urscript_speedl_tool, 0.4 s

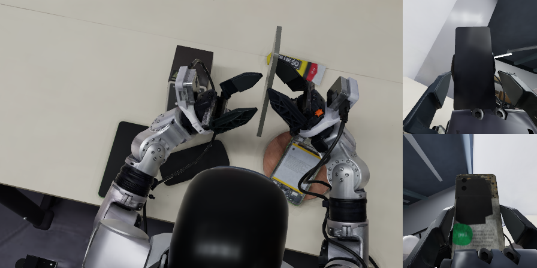R 113 679 363, -65 -64 40, 16 40 90, 74. L 82 712 353, 78 -61 10, -19 -39 -90, 81. Camera 955, 0 93 37, 100 0 0

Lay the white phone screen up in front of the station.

speedl(in_tool([0.000, 0.001, 0.000, 0.00, 0.00, 0.00]), a=5) # right
rq_move(154) # right
speedl(in_tool([-0.015, 0.002, 0.019, 0.00, 0.00, 0.00]), a=5) # left
rq_move(0) # left
